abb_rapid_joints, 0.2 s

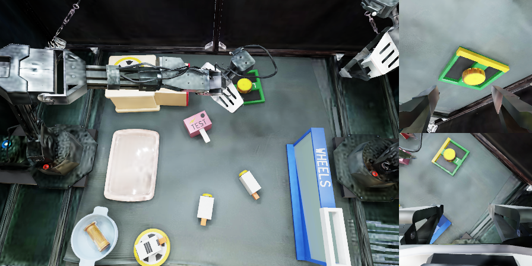R joints -48 -39 23 1 80 -1, 168 -302 304, 31 29 -90, 70 -72 0, 64. L joints 14 22 0 25 42 -40, 190 -39 113, 38 -38 -84, 76 64 5, 60. Camera -201 28 784, 36 2 -93, 4 -100 -1
T_ROB_R: MoveAbsJ [-48.3,-38.9,23.5,1.3,79.7,-0.9], vmax, fine, tool0;
T_ROB_R: g_MoveTo 64.0;
T_ROB_L: MoveAbsJ [14.5,21.7,-0.3,24.8,42.0,-40.1], vmax, fine, tool0;
T_ROB_L: g_MoveTo 60.1;

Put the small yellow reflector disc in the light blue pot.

T_ROB_L: MoveAbsJ [16.5,28.5,-10.0,25.6,45.2,-44.0], vmax, fine, tool0;
T_ROB_L: g_MoveTo 61.2;
